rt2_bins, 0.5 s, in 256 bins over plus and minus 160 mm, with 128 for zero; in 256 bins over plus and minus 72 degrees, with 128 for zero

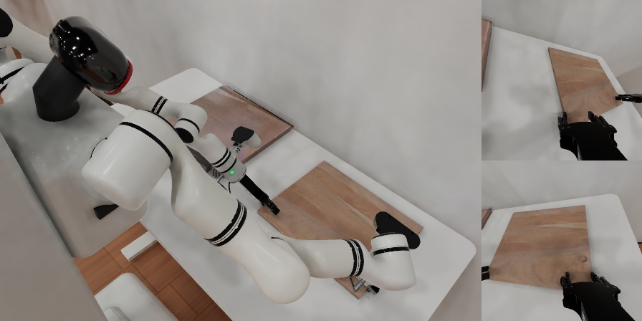R 360 -464 26, 35 17 -92, -1 -98 -18, 59. L 374 -167 36, 33 -54 -78, -30 -84 45, 59. Camera -174 -562 894, 52 47 -71, 68 -73 1

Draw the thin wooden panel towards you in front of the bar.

0 128 132 128 129 128 129 0 126 123 129 126 128 127 0
